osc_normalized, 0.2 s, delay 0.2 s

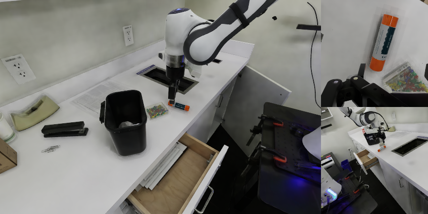R 611 77 69, 0 0 -100, -25 97 0, 88. Camera 398 609 502, 36 -67 -65, -89 -46 -1

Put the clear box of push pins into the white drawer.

[0.076, 0.084, -0.017, 0.003, 0.002, 0.234, -1.00]
